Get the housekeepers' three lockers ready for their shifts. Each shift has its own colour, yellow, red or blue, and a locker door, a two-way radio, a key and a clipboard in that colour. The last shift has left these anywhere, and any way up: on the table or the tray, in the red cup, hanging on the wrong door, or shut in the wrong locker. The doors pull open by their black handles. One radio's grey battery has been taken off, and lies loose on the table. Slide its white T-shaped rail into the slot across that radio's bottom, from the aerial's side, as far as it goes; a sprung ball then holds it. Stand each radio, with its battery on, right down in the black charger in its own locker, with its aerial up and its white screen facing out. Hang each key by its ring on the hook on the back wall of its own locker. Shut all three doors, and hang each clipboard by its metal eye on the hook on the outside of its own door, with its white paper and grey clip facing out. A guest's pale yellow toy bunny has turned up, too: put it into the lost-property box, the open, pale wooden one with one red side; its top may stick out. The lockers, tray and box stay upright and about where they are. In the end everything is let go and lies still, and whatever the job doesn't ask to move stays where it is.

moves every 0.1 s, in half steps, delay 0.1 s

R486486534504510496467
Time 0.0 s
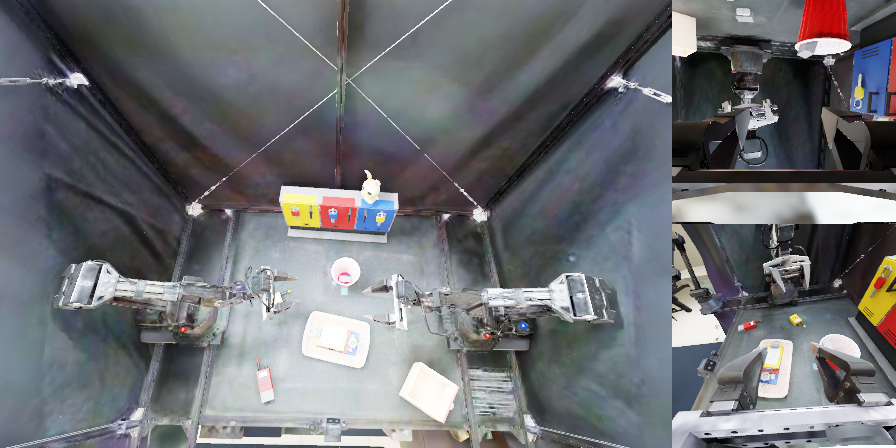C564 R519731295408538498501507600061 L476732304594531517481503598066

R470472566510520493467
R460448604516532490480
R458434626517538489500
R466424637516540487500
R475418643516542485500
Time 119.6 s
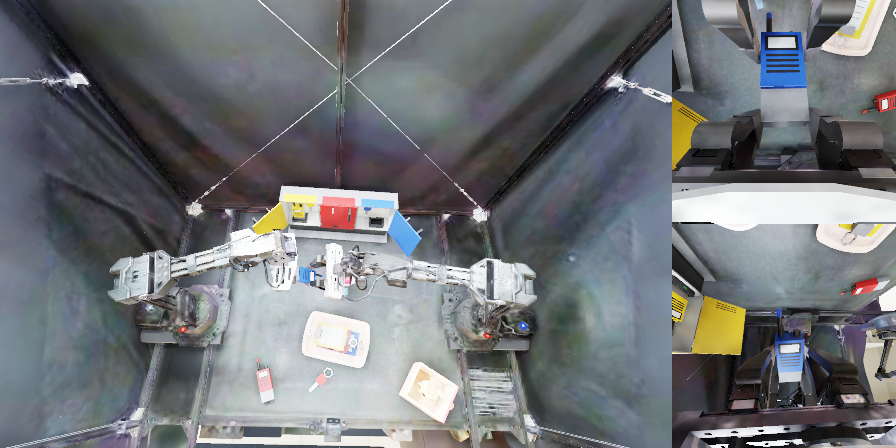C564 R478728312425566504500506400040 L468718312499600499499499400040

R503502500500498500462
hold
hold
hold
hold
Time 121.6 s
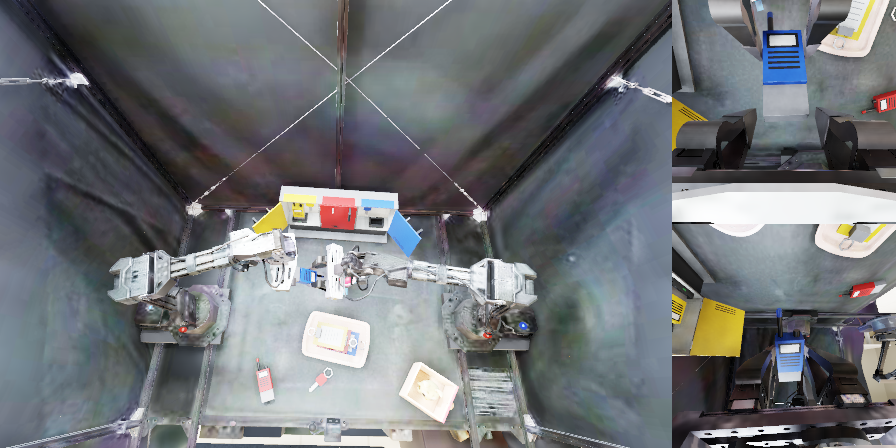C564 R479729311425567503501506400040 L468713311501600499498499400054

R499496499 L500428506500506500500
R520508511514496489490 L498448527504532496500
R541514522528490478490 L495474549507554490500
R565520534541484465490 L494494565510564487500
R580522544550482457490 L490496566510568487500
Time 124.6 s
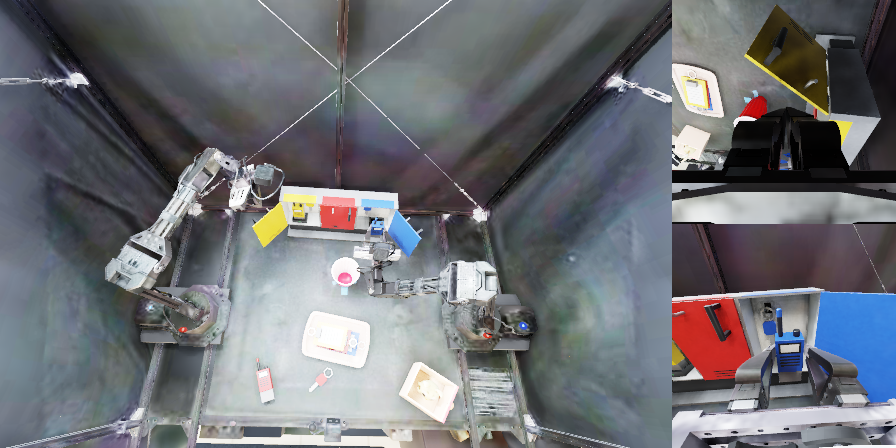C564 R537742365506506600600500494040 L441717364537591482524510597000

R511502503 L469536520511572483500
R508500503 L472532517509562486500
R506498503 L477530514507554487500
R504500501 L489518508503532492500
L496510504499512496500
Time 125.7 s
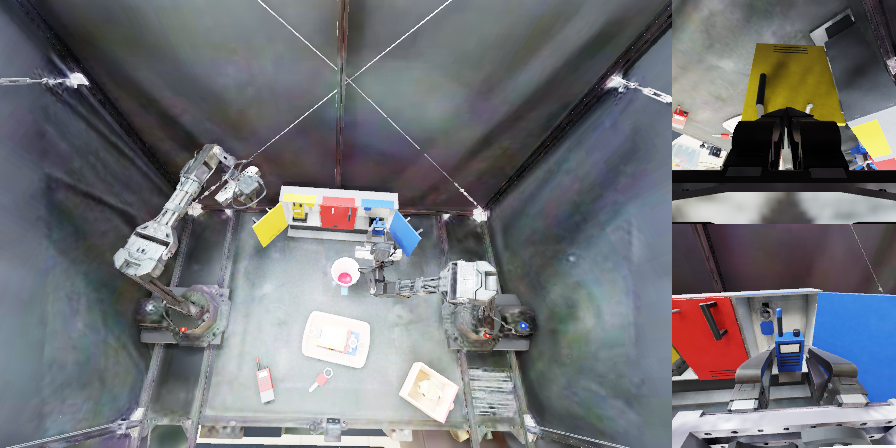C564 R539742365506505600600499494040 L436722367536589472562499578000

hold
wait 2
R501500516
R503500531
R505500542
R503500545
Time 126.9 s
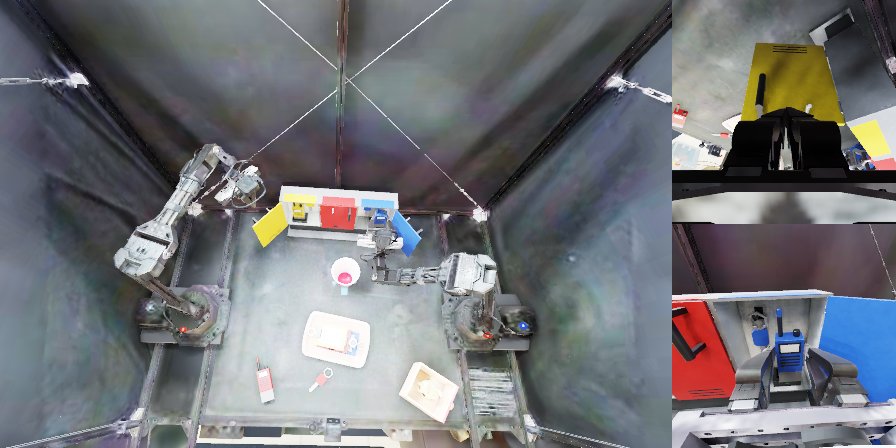C564 R541743377507505600600497493040 L436722367536589472562499578000

R493498516
R493498518
R493498518
R494504514
R493508510
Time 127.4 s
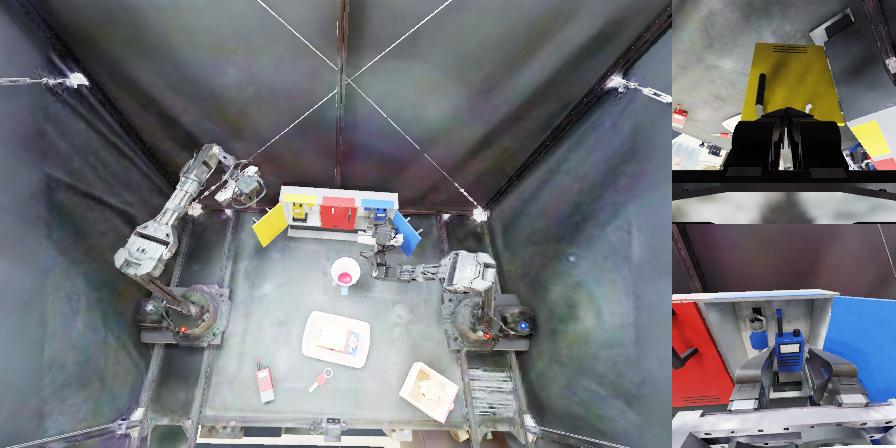C564 R541743380507505600600497494040 L436722367536589472562499578000

R491506506
R493500504
R491496503
R491498503
R491496503
R491498503
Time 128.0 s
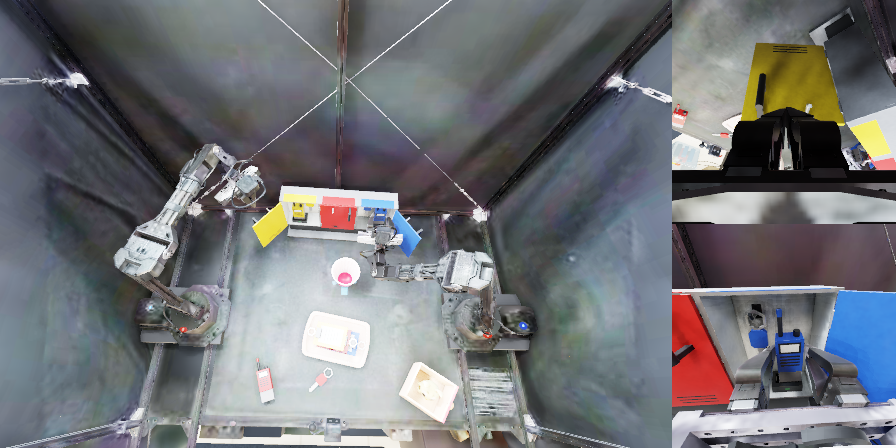C564 R541744380506505600600497494040 L436722367536589472562499578000

R494498503
R496498501
hold
hold
hold
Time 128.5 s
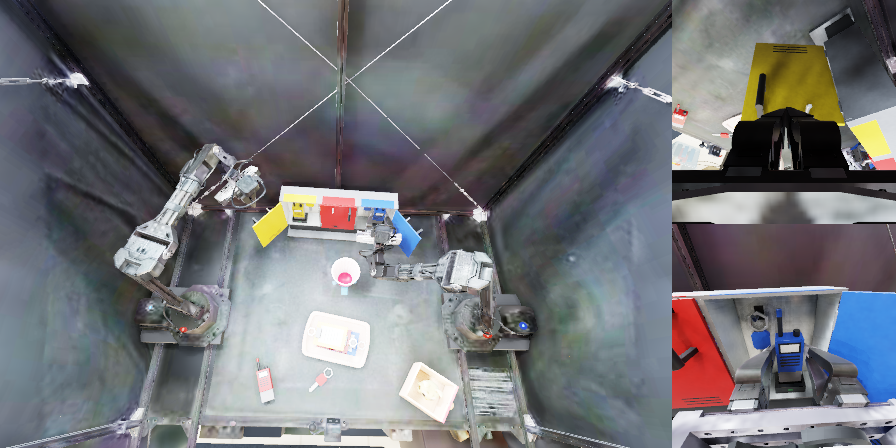C564 R540744380506505600600499494040 L436722367536589472562499578000

hold
R501502499501498501490
R501506499
R501506499
R504506499
R504504499
R504502499
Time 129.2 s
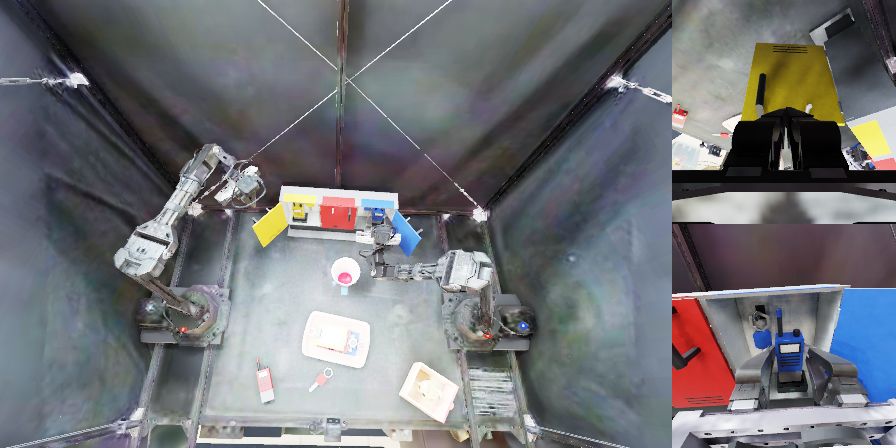C564 R539744380505504600600500495040 L436722367536589472562499578000

R506504497
R504504499
R504506499
R503504500
R503504500
R503504500
R503504500
hold
R500502500
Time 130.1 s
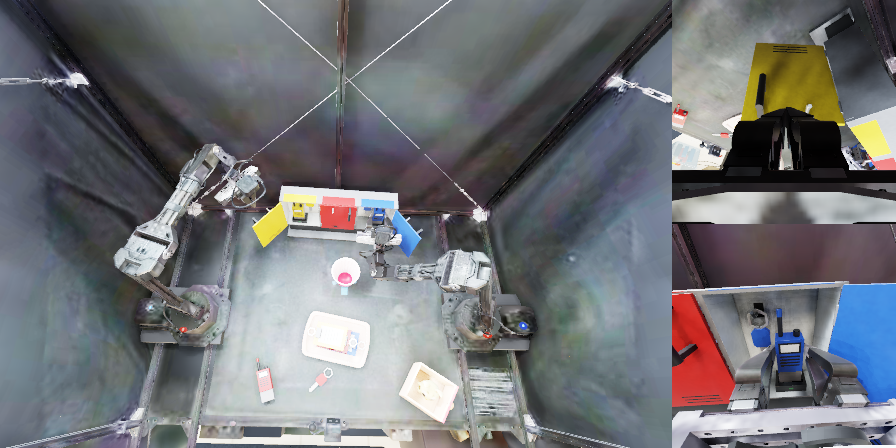C564 R540745380505504600600499495040 L436722367536589472562499578000

R501504499
R501506499
R499506499
R499508499
R500512500
R497514500
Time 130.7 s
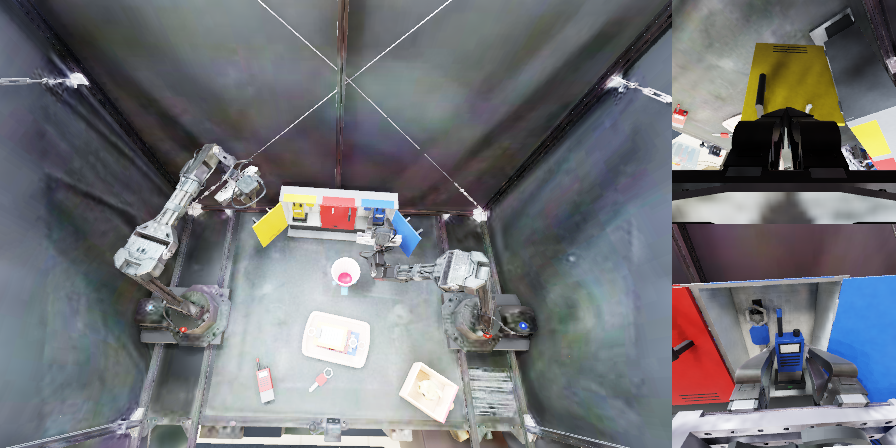C564 R540747380505504600600499495040 L436722367536589472562499578000

R497514500
R500508500
hold
hold
hold
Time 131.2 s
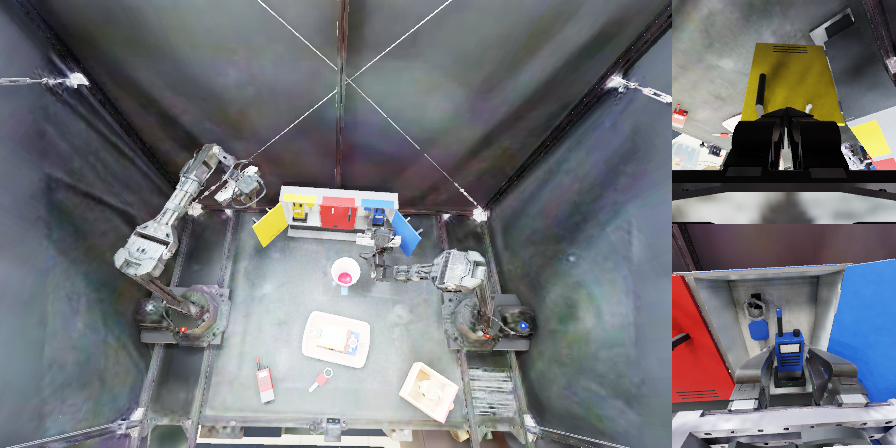C564 R540748380505504600600499495040 L436722367536589472562499578000

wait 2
R496500501
R492502500
R492502500
R493502501
R494500500
R496502501
R496502501499500501514
R496500501500500500510
R497500500500500500507
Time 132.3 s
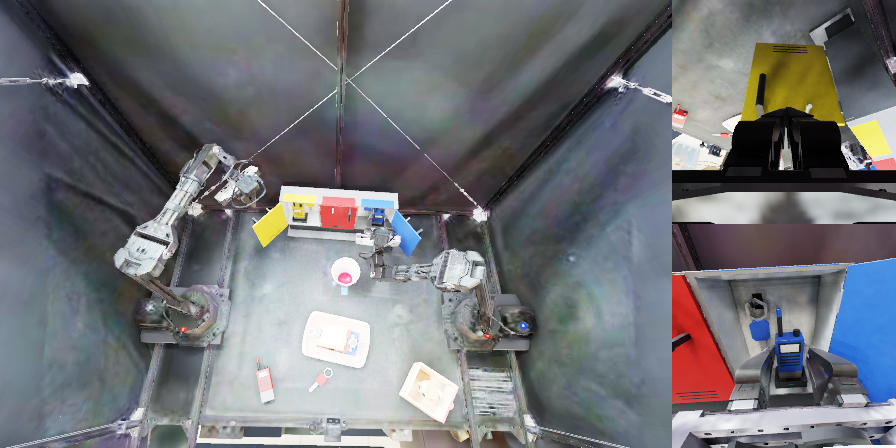C564 R539749380505504600600499495049 L436722367536589472562499578000

R497494500
R499494499
hold
R502498484
R504498468
R503498452
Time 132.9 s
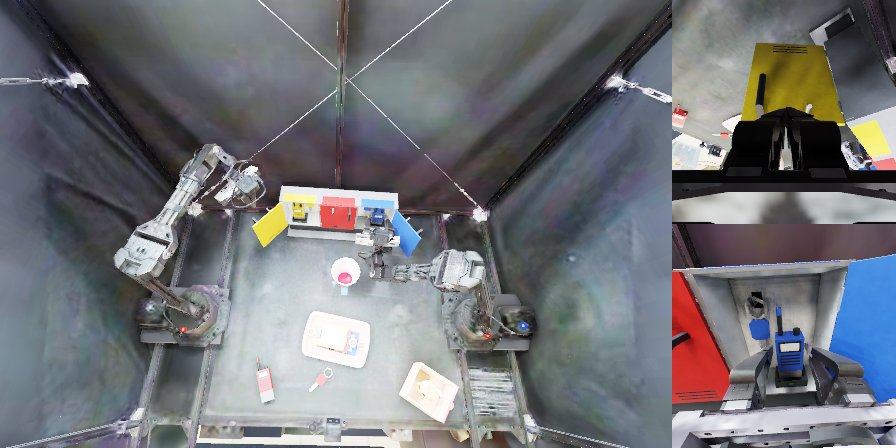C564 R540749378506504600600499494049 L436722367536589472562499578000

R500500441
R499498442
R499498448
R500494458499500499500
R500490466
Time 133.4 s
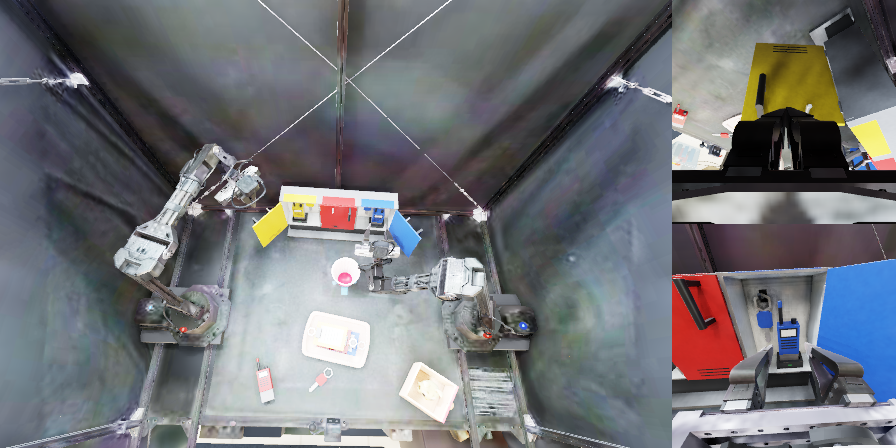C564 R538749368506504600600499494049 L436722367536589472562499578000

R497486475497498494500
R495484477497496491500
R493482482499494490500
R493482484499494490500
R492482486497496489500
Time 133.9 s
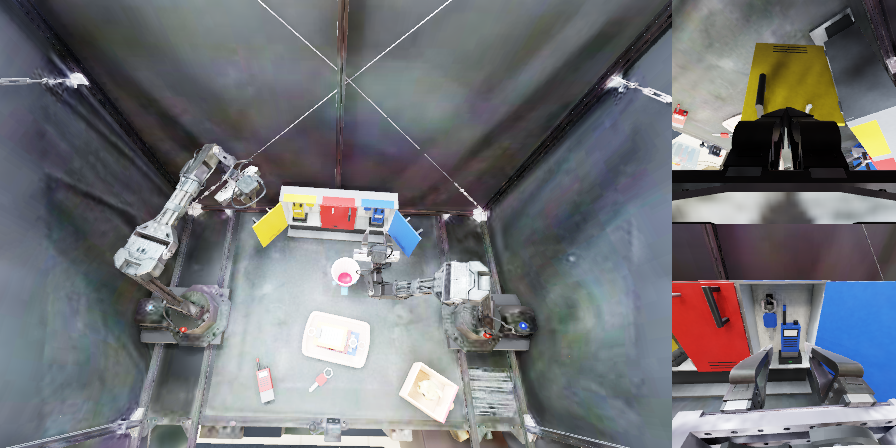C564 R536745364504505600600492496049 L436722367536589472562499578000

R492482489496496490500
R493482490496496490460
R492480491497496491460
R489478491497496491466
R489476491497496491486
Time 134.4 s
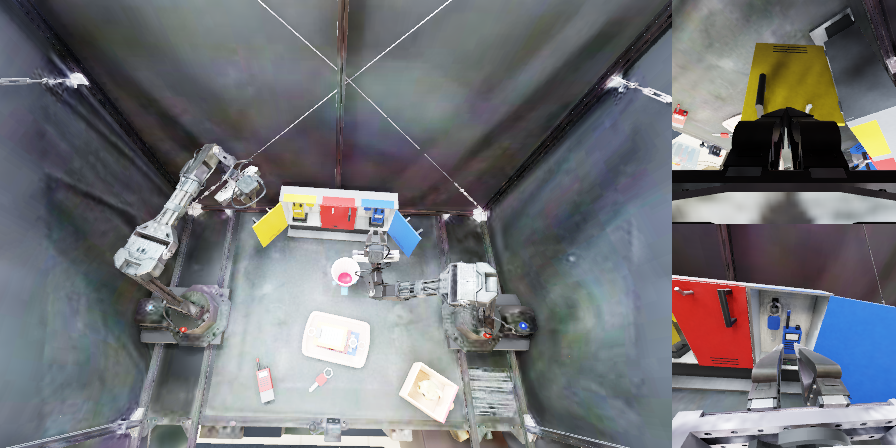C564 R535742363503507600598482498000 L436722367536589472562499578000

R487472490496496490500
R487470490494496489500
R487464490493496484500
R489462489490496482500
R493456490485496476500
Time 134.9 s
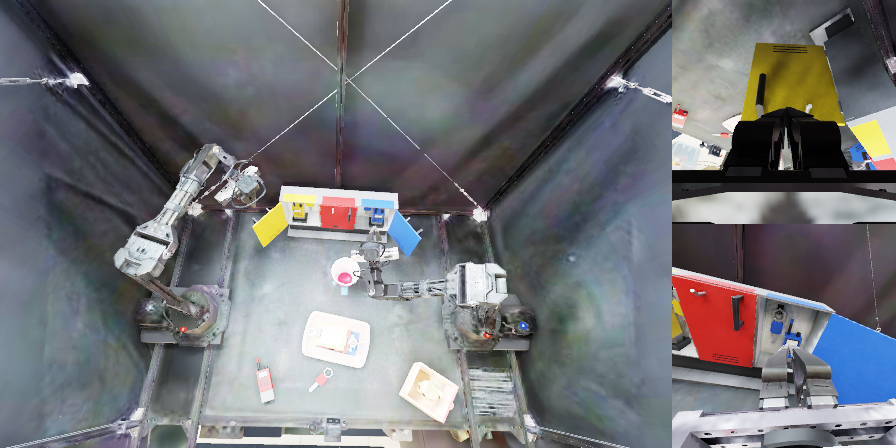C564 R533736362503513599594467501000 L436722367536589472562499578000

R497452489482496470500
R504450490475494463500
R510450493468494459500
R517458494462490459500
R523464497459490462500
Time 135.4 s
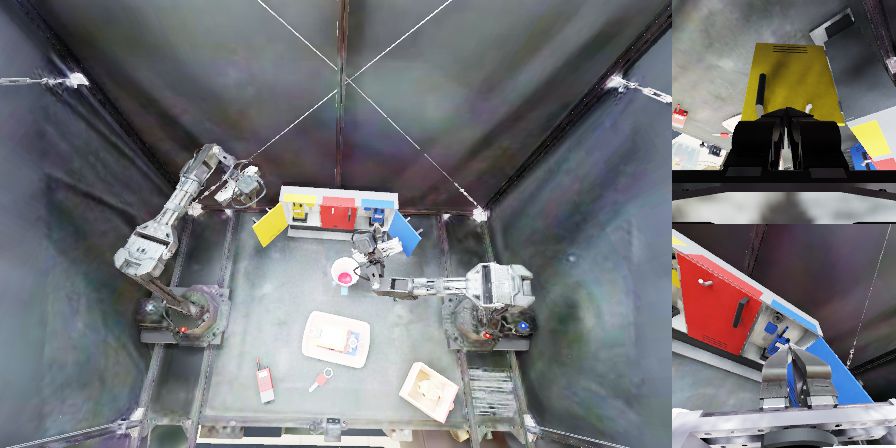C564 R534727360506531595578440515000 L436722367536589472562499578000

R528472500455488466500
R530476499454486467500
R525480495452478471500
R523482492451474476500
R518484490451468481500
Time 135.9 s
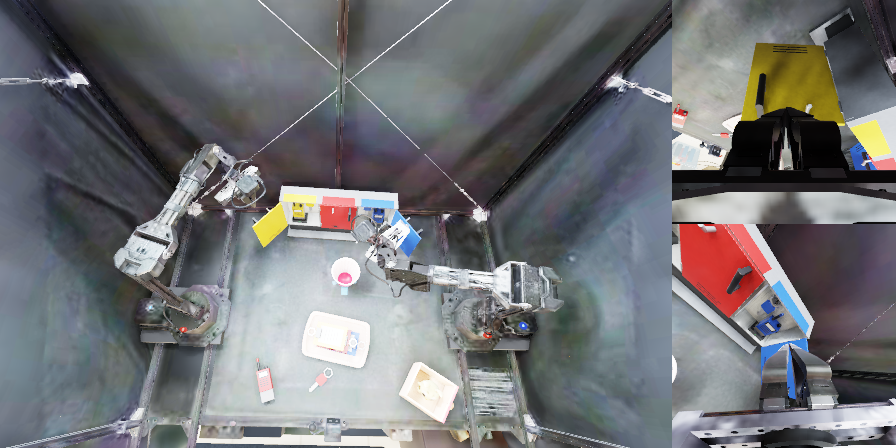C564 R541724358508564576549431553000 L436722367536589472562499578000

R516484487452466486500
R510480485455462491500
R506476483456458495500
R503472486460454500500
R502472487462452504500
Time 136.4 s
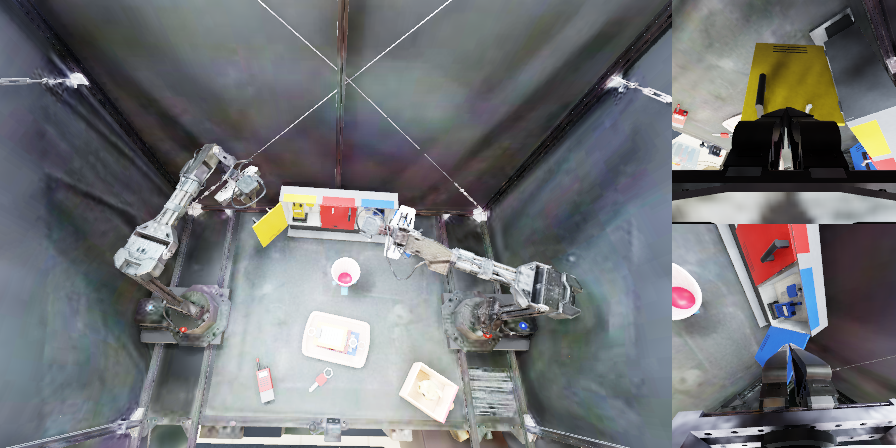C564 R544722354496585552520450584000 L436722367536589472562499578000

R501468490466450508500
R500466492469448511500
R504466499473448515500
R510468504474448517500
R521476516476450518500
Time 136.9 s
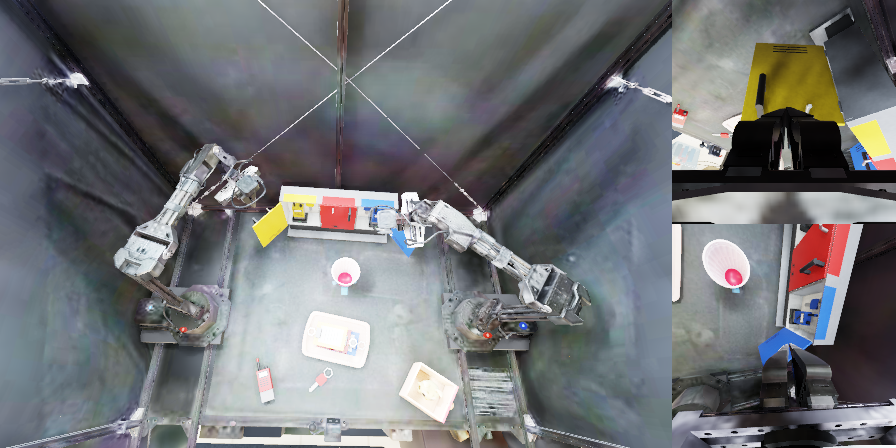C564 R546716352476594523481472594000 L436722367536589472562499578000

R531484523474452517500
R558508533467456515500
R579528540462458512500
R587538535462470510500
R582540523463480505500
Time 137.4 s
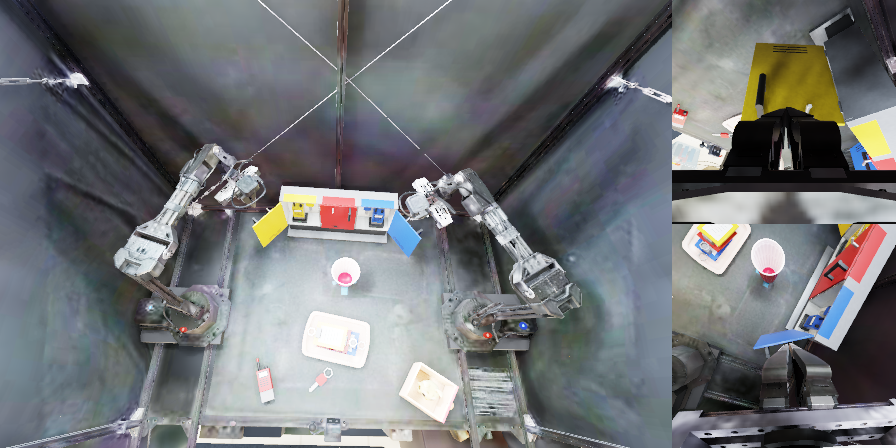C564 R563719358465593486449493585000 L436722367536589472562499578000

R545524512476490504500
R516510507487496504500
R494500503496498504500
R491500503
R493500501
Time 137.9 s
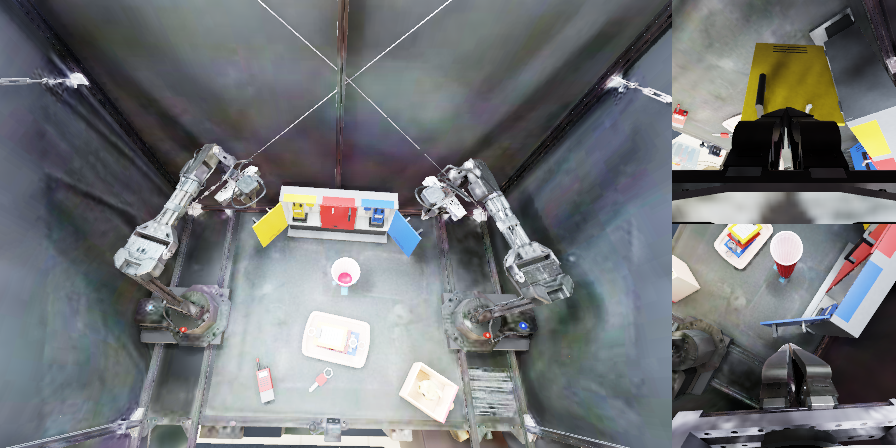C564 R568721359465591478446500584000 L436722367536589472562499578000

R491500503
R494500503
R496498501
hold
hold
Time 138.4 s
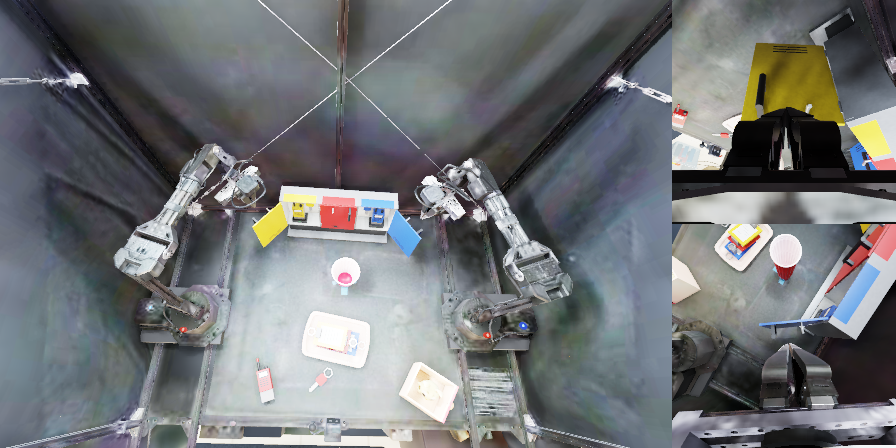C564 R567721359464591478446499584000 L436723367536589472562500578000

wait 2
R490520496 L510522493
R482542490 L517542486
R473554481497506500500 L524550479500494500500
R472552474497510500500 L527544473503492500500
R471532470499526501500 L529524469503476500500
R471512467499540501500 L530508468501462499500
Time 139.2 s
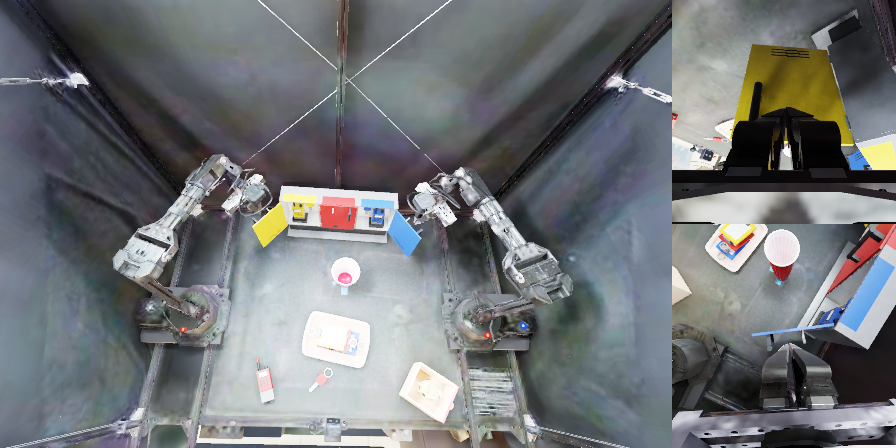C564 R562730357462591481453499588000 L440731364537589475556500583000

R461504466499554501500 L540498464501446499500
R454502464499562501500 L548498461501434499500
R448504470499566501500 L557496466503430497500
R446504477499564501500 L562498472503430497500
R448506487499562501500 L560500483503434500500
